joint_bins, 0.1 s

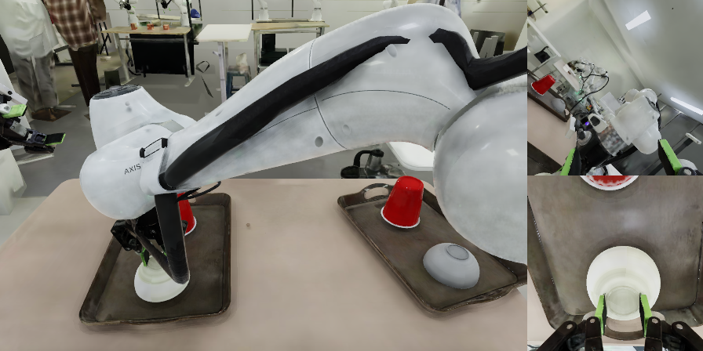R joints 49 28 12 -90 -7 118 64, 356 177 88, -1 0 -100, 0 -100 0, 41. L joints 11 17 20 -113 -78 50 73, 481 389 321, -12 -97 20, -48 23 84, 84. Camera -90 -35 576, 84 0 -54, 0 -100 1

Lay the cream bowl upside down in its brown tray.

128 129 128 127 128 130 128 85 128 128 128 128 128 128 128 254
